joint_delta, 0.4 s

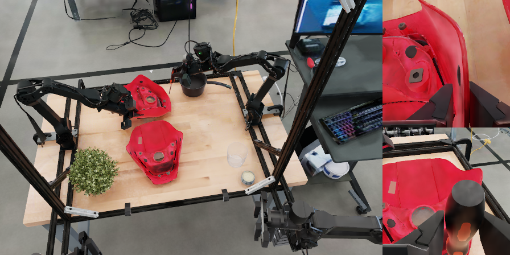R joints -32 76 46 8 -14 -8, 189 -88 228, 28 88 -38, 96 -28 4, 23. L joints 10 77 36 -4 -4 22, 65 110 104, 17 -69 -70, -95 7 -30, 7. Camera -888 5 1172, 61 -10 -79, -16 -99 0

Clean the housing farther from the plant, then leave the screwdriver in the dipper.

R505605454747500516477 L500500500500500500493
